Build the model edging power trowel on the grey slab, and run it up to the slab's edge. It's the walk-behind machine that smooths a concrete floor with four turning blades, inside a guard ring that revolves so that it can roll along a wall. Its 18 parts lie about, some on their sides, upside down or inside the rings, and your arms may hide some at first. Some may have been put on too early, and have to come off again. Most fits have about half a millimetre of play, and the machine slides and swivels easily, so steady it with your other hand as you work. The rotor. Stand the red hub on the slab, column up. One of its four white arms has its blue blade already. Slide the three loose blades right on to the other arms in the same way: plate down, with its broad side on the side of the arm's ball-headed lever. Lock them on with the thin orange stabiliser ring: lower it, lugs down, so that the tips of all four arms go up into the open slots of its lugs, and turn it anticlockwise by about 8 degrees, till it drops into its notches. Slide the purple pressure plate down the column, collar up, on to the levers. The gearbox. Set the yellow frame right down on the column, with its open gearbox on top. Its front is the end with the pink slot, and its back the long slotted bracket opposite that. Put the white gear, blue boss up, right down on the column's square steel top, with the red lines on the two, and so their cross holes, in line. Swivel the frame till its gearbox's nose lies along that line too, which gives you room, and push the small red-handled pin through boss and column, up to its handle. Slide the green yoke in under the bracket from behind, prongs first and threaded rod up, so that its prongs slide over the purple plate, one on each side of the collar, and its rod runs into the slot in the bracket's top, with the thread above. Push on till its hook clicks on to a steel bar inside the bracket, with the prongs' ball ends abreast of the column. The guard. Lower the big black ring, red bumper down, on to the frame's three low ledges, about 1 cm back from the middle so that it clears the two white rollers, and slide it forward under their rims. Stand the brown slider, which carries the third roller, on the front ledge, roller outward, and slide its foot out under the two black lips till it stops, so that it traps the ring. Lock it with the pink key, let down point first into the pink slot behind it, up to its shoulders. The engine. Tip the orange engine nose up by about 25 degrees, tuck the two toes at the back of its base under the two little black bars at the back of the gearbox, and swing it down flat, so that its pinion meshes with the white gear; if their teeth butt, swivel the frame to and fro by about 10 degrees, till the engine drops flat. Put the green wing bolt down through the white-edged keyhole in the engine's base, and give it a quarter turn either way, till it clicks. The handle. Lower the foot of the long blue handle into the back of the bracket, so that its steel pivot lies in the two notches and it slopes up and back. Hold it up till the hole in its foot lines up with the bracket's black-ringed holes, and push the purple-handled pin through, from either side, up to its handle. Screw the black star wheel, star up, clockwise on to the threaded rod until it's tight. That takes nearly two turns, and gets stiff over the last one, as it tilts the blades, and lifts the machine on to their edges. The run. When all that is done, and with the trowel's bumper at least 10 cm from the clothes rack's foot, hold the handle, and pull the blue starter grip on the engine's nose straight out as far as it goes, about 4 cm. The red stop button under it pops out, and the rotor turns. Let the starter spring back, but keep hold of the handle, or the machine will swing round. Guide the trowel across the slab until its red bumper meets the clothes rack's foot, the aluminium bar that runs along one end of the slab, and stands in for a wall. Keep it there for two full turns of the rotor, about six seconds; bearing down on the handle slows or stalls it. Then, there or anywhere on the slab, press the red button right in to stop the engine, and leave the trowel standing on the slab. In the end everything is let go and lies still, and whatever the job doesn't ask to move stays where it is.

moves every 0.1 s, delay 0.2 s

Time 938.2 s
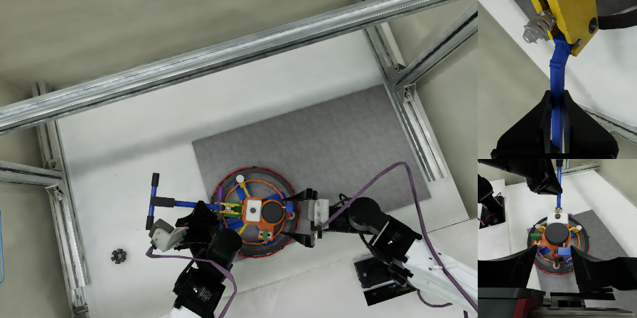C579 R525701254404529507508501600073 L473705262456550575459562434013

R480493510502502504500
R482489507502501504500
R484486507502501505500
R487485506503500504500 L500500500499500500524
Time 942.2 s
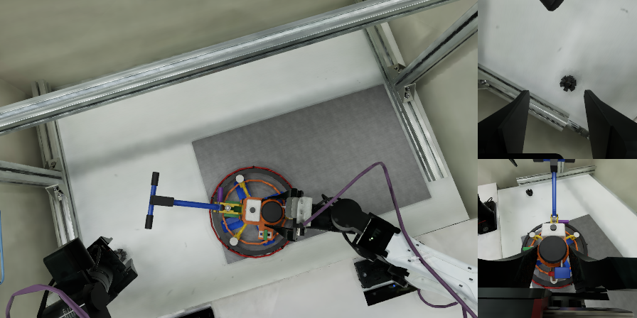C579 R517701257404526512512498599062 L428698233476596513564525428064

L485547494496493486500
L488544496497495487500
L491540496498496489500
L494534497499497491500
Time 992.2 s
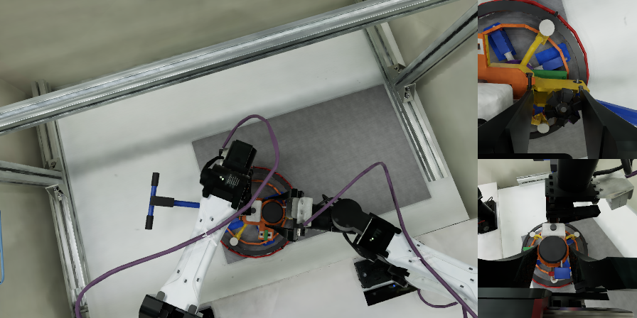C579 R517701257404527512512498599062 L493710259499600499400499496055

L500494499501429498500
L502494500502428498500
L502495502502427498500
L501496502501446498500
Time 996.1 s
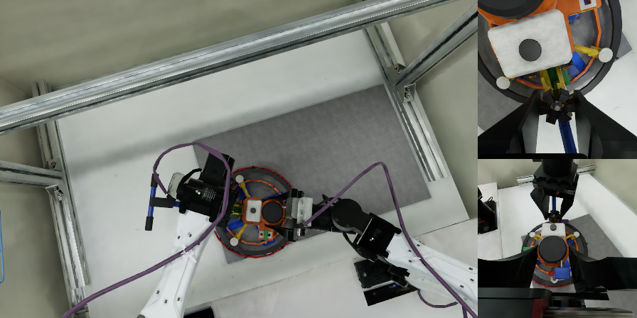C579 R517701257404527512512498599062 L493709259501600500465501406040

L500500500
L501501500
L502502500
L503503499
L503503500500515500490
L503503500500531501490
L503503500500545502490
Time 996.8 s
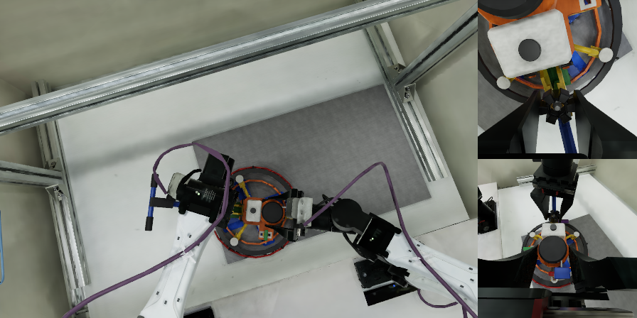C579 R517701257404526512512498599062 L493709259501600501465501406040

L503503500499554502490
L503504501499558503490
L503503500499560503490
L503503501500561503490
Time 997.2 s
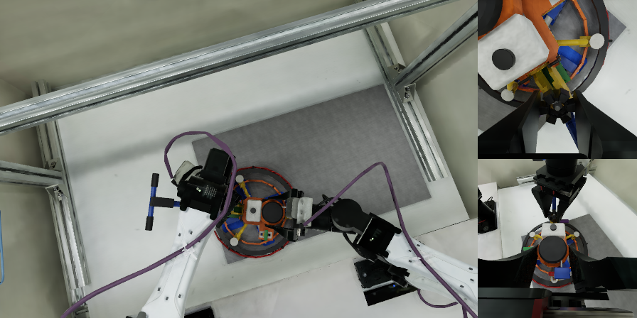C579 R517701257404527512512498599062 L492709259501600501435502424040

L504503501501562503490
L504503501500563503490
L504503502500563503490
L504503502500547503490
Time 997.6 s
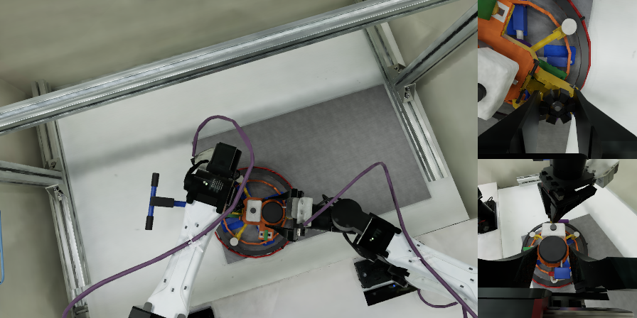C579 R517701257404527512512498599062 L492709259501600501406502466040

L504503501499532503490
L504503501499518502490
L504503502499511502490
L505503502499508502490
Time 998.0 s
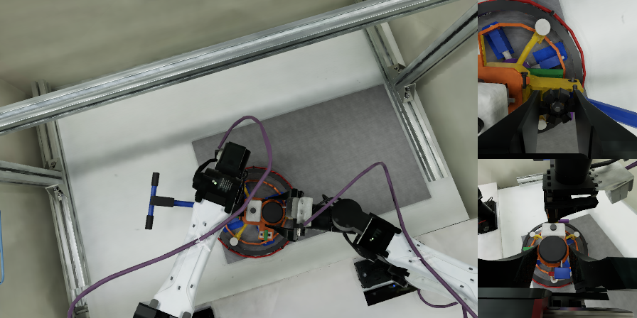C579 R517701257404527512512499599062 L492709259501600502400501505039

L505503502499506502490
L505503501499505502490
L504502501
L503502502
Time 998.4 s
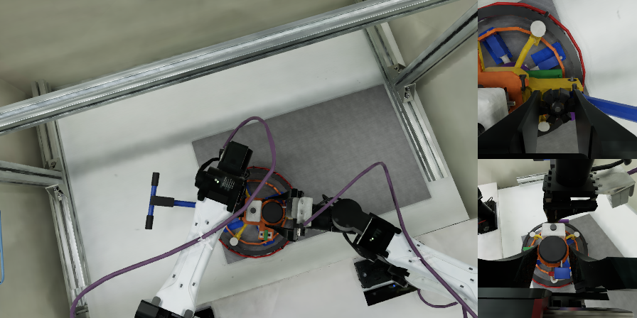C579 R517701257404527512512499599062 L492710259500600501401500512039

L502501502
L502501502
L502501502
L502501502
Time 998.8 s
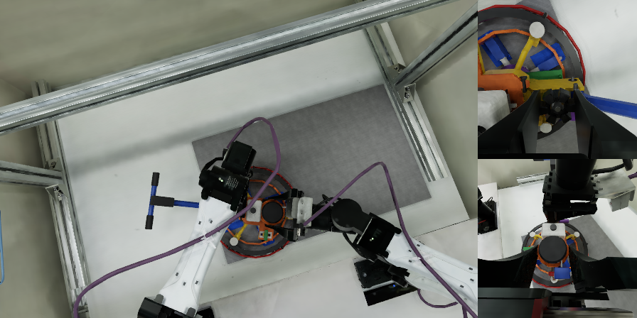C579 R517701257404527512512499599062 L492710259499600500401499514039

L502501501
L502501501
L501501501
hold
L501501500500499500517
L501501500500499500517
L500501500500499500516
hold
L497499501
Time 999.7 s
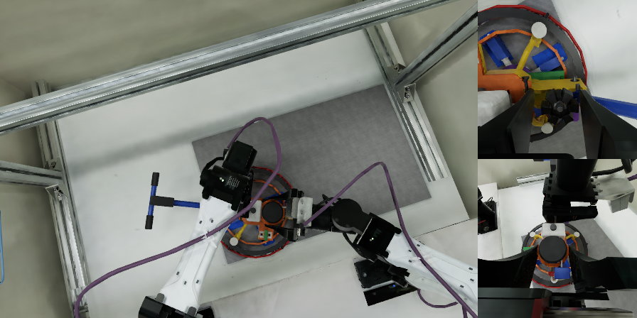C579 R517701257404527512512499599062 L493710259499600500401499514054

L497499501
L498499500
L498498501
L498497501
L497497502
L497496502
L497496502501480499500
L497496502501461499500
L497496502500444499500
L498496501500435498500
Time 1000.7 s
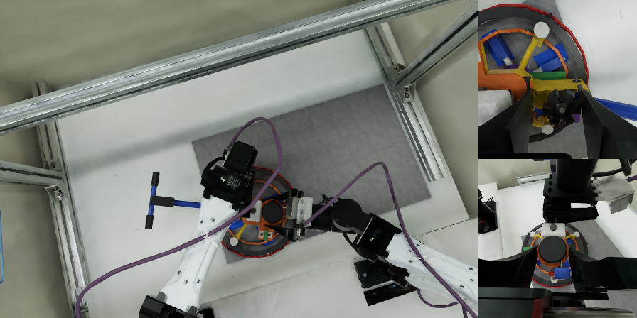C579 R517701257404527512512499599062 L493710259499600499400499508055

L498495499500430498500
L499494498501428498500
L501490500502427498500
L501488502503427498500
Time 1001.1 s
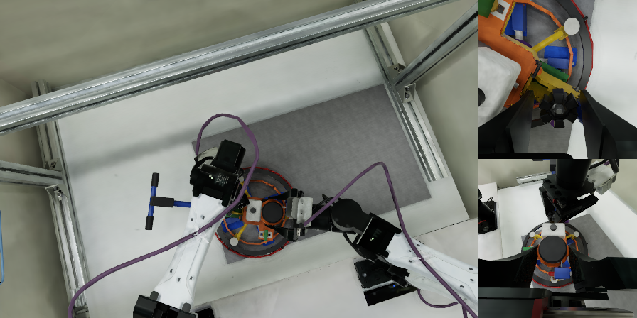C579 R517701257404527512512499599062 L493712259499600497412498452055

L501488503503446498500
L499490502503465499500
L499492502502481499500
L498493500502490499500
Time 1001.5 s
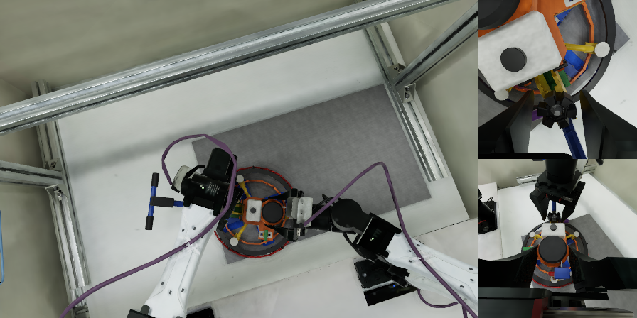C579 R517701257404527512512499599062 L493711259500600498454499411055

L498493498502495499500
L498493497501497499500
L497492497
L498494498
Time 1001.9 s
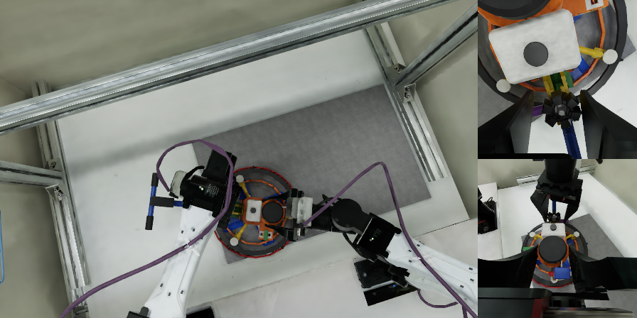C579 R517701257404527512512499599062 L494711260500600499465500406055

L499497498
L499499497
L500500497
L500500497
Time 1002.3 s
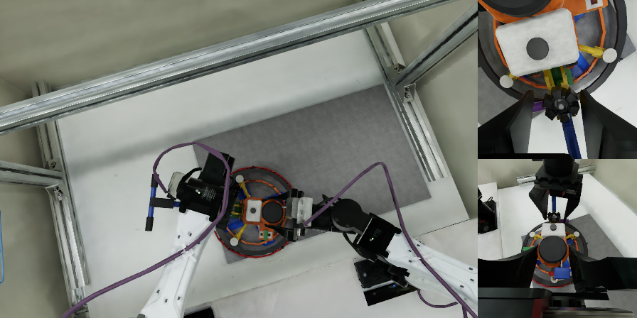C579 R517701257404527512512498599062 L493709260501600501466502406055

L500500497
L500500498
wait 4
L499501499500502501500
L499501499500503501500
L499501498499505501500
L499501498499506500500
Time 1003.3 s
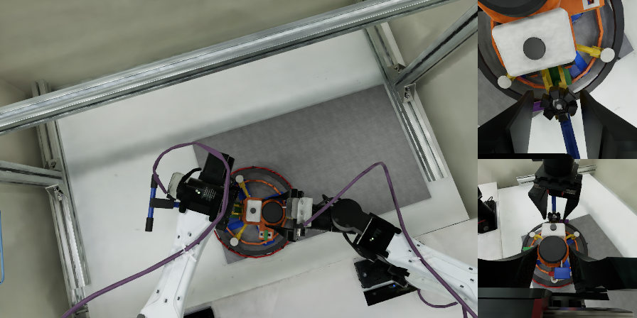C579 R517701257404527512511498599062 L493709260501600500466501406055

L499501500500505500460
L500501502501503500460
L500501503501502500460
L500501501500502500461
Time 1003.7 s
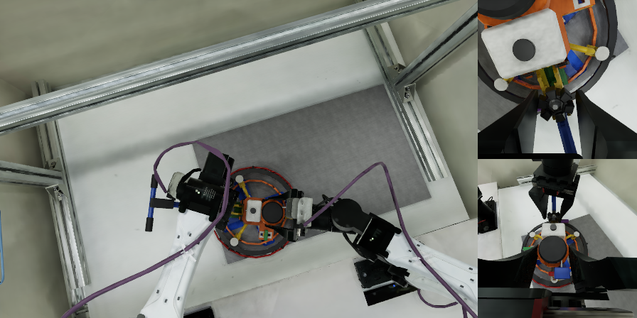C579 R517701257404527511511498599062 L493709259501600499462500407042

L500501501500502500461
L500501501500501500461
L500501502500519501490
L500501502501538501490
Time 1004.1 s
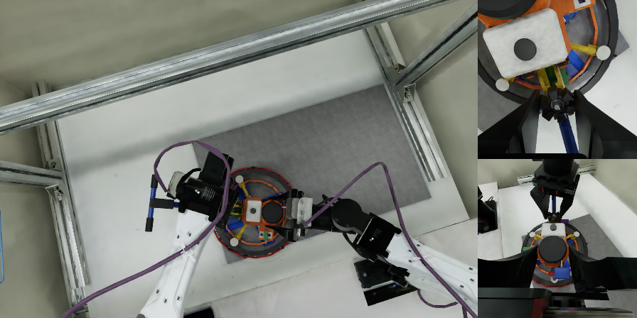C579 R517701257404527511511498599062 L493709259501600499461500408040

L500502502501553501490
L500503501500562502490
L501502501501567502490
L500502501501569502490
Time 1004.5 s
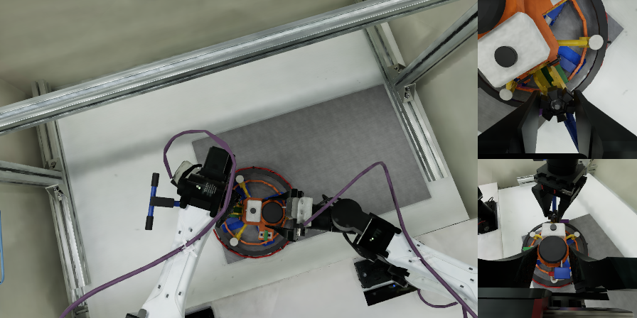C579 R517701257404527511512499599062 L492709259501600499436500423040

L501502501502570502490
L501502501502570502490
L501502501501552502490
L501503502500533502490
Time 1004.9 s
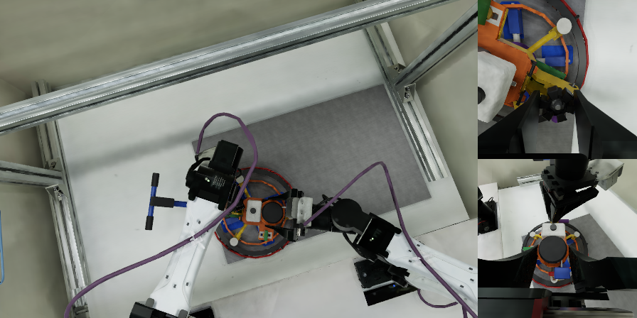C579 R517701257404527511512499599062 L492709259501600500403501475040

L501503502500517501514
L502502501500509501511
L503502501500506501511
L503503503501504501500
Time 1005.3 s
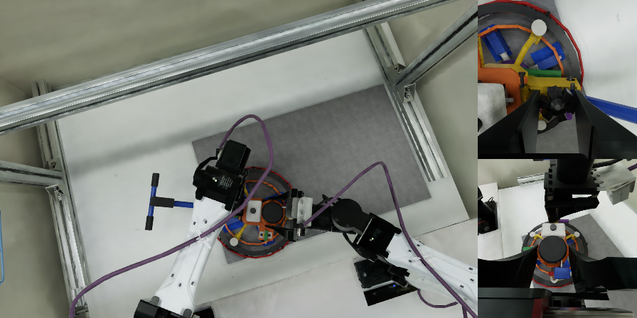C579 R517701257404527511512499599062 L491709259500600500400500508045

L504503504
L504503504
L504503504501481499500
L502502504501462499500
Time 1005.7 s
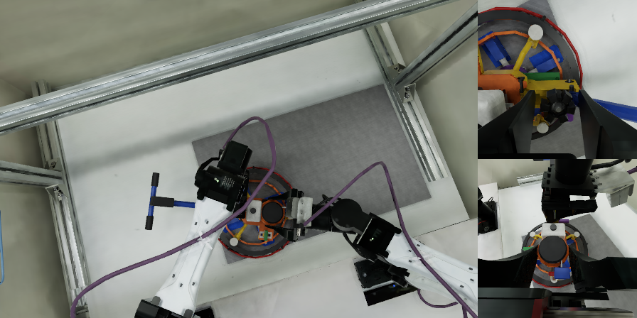C579 R517701257404527511512499599062 L491709258499600499401499512051

L502501504501445499500
L501501502500436498500
L498501502500430498500
L498500500500428498500
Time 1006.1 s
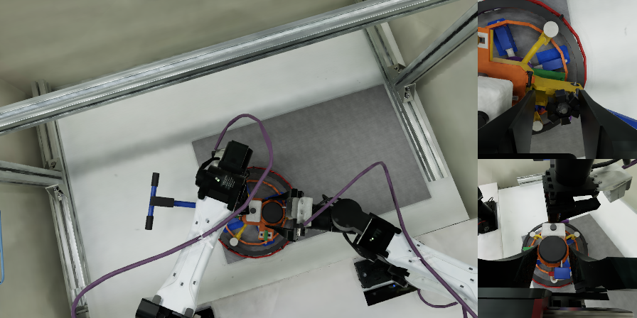C579 R517701257404527511512499599062 L493709258499600499401499486051

L499494501502427498500
L500490502504427498500
L500490502504445498500
L499492503503464498500
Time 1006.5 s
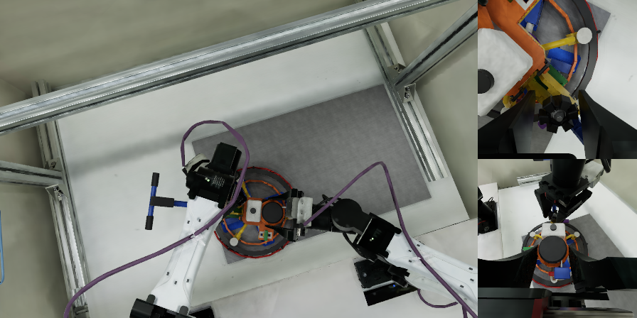C579 R517701257404527511512499599062 L493712258499600496428496431051

L498494503503479498460
L497496501502488499460
L496496500502491499460
L496496499501493499464
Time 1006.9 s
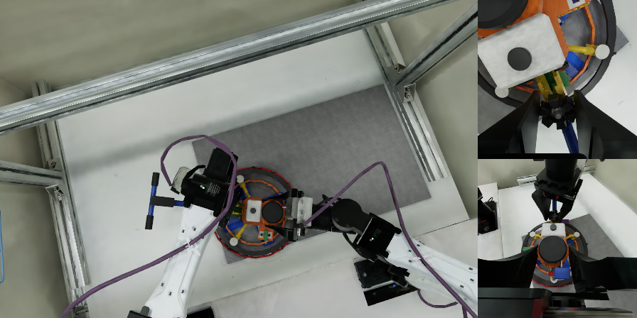C579 R517701257404527512512499599062 L494711259500600498455498411039

L496496499501495499464
L497496500501497499464
L497497500501517500490
L497497500502537501490
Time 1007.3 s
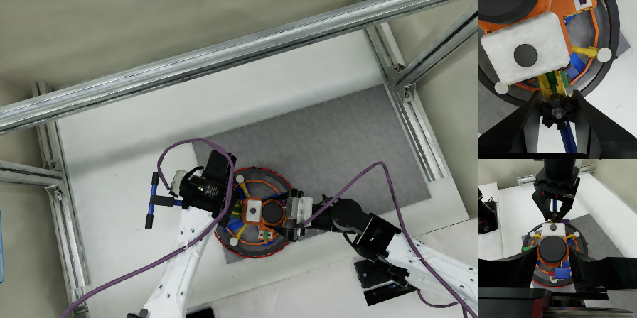C579 R517701257404527512512499599062 L493710259501600498460499408037

L497498500502554501490
L498498501501565502490
L499500501500570503490
L500501502500573503490
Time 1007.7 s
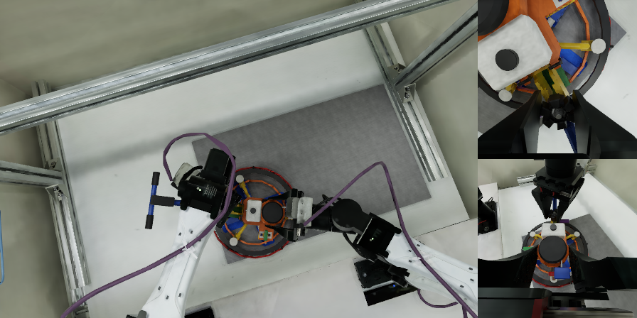C579 R517701257404526512512499599062 L493709259502600500438501421037

L500501502501574503490
L499501503501575503490
L500501504501556502490
L501501505501538502490
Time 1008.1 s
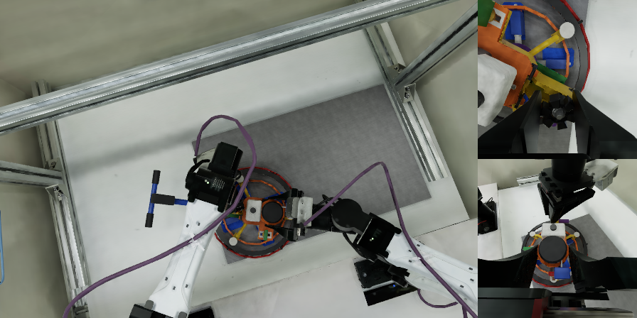C579 R517701257404526512512499599062 L492709258501600499404501471037

L502500505500522501514
L503500505500515501514
L503500505500511501513
L504502504499508501500
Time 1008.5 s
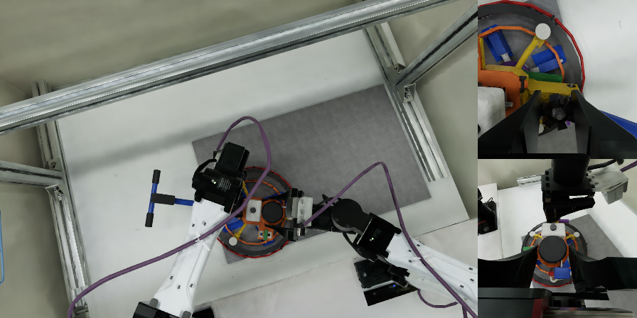C579 R517701257404526512512499599062 L491709258500600500400500503043

L504505501498506501500
L503506499497504501500
L502505498
L502503500499481500500
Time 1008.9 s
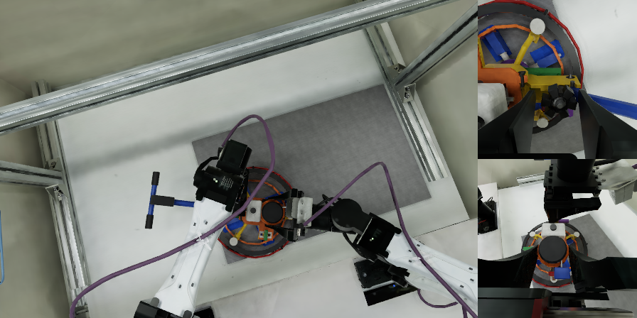C579 R517701257404527512512498599062 L491708259500600501401499511050

L501501502500462499500
L501500502501445498500
L501501502501436498500
L499500501501430498500
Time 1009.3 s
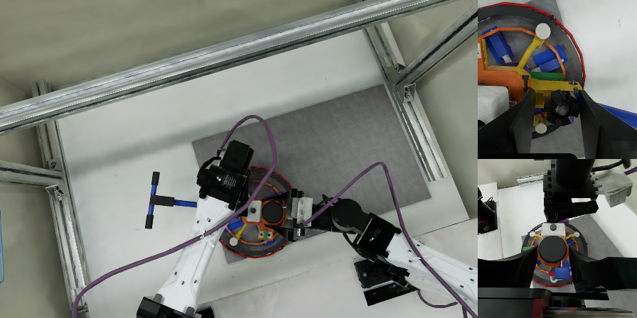C579 R517701257404527512512498599062 L492709258499600498400499499050

L499496501502428498500
L500491502504427498500
L500488503505426498500
L499489504505444498500
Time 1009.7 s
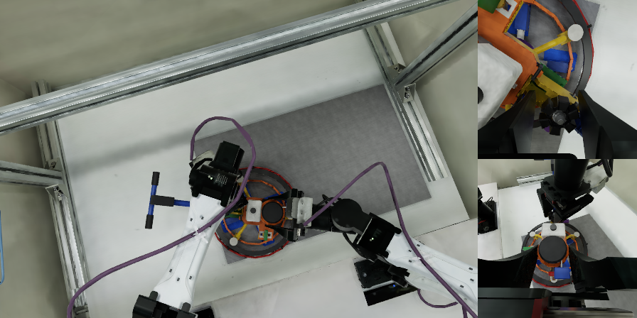C579 R517701257404527512512498599062 L493713258498600495418496443050

L499491504504463498500
L498493504503479498500
L497494502502487499500
L496494500502491499500
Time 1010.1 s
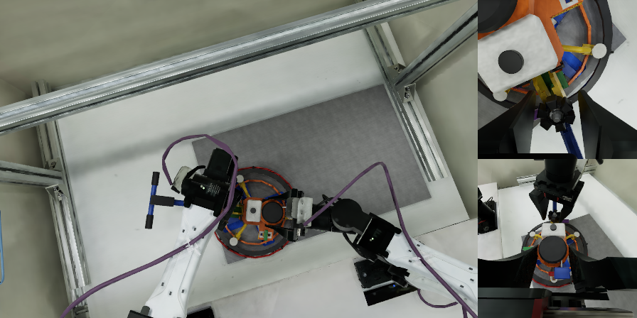C579 R517701257404527512512498599062 L493711259500600498452498412050

L496494500502493499500
L496494499502495499500
L498494499502497499500
L499497499
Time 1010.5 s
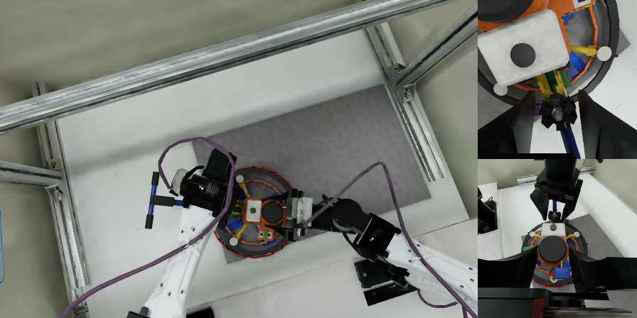C579 R517701257404527512512498599062 L493711259500600498459498409050

L500500499
L500502499
L501502500
hold
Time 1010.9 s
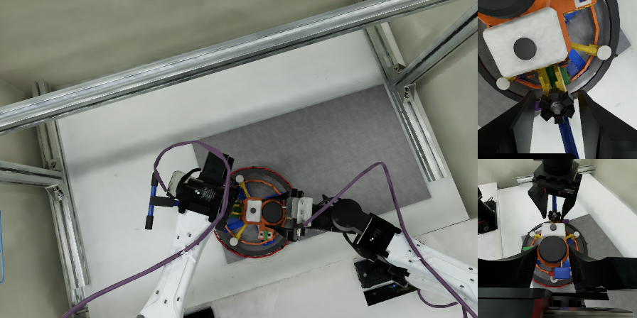C579 R517701257404527512512498599062 L492709259501600501461501408050

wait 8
L499501500
L498501501
L497501501
L496501502499502500500
L496500502
L497500502
L499499501500501500460
L500497501500501500460
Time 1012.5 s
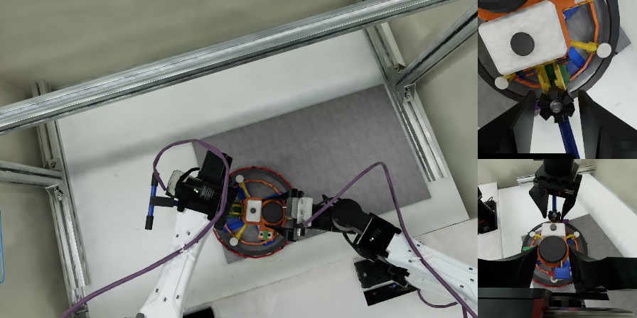C579 R517701257404527512512498599062 L492710259500600500460500408050

L500497501500501500461
L500497501500501500461
L500497500500500500461
L501498500
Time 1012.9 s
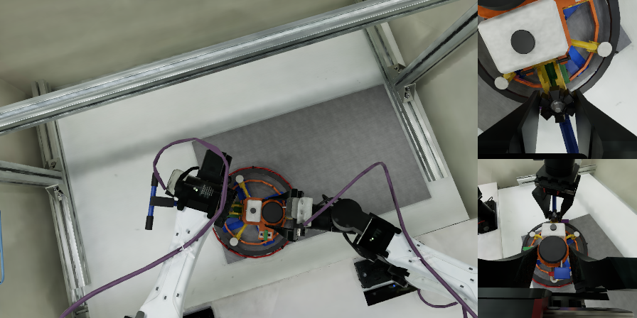C579 R517701257404527512512498599062 L492710260500600499460500408040

L502498500
L504498499
L506498499
L507498499501501500490
L506498500
L506498499501518500490
L506498500501537500490
L505498499501554501490
L505499499501563501490
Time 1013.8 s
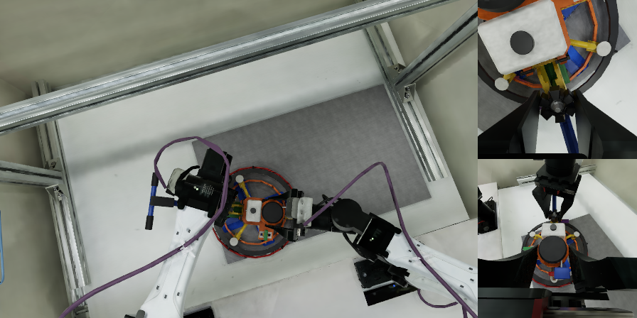C579 R517701257404527512512499599062 L492710260500600499455499411040

L504499499502567501490
L503499499502569500490
L502499499502569500490
L502499499502570500490
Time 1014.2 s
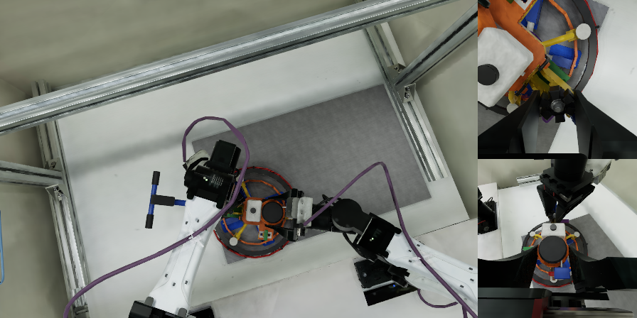C579 R517701257404527512512499599062 L492710260499600498415498447040

L501498499501551501490
L501498499501533501490
L501498499501518500490
L501498499501510500490
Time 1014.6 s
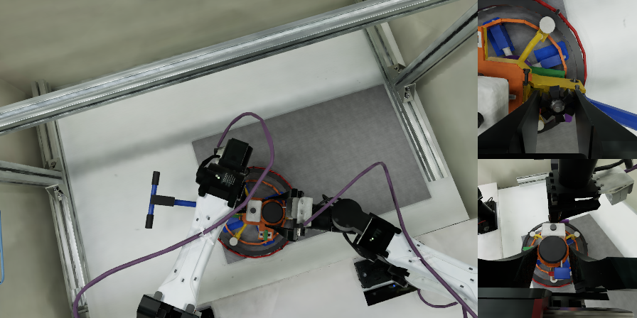C579 R517701257404527512512499599062 L492710260499600499400499501040

L502498499501506500490
L502498499501504500490
L502498499
L502498499
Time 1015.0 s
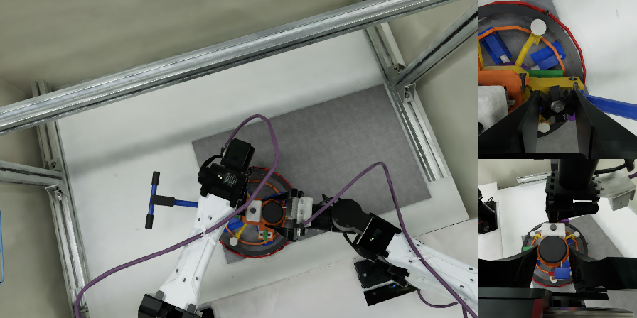C579 R517701257404527512512499599062 L492710260499600499401499512040

L502498499
L502498500
L502498500
L502498500
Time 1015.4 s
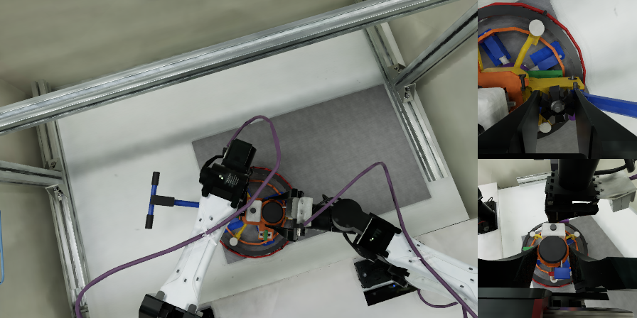C579 R517701257404527512512499599062 L492710260498600500401498514040

L501498500
L501498500
L501498500
L501498500
L501498500
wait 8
L501499500500499499514
L501499500500499499511
L501499500500500499511
hold
L498504500
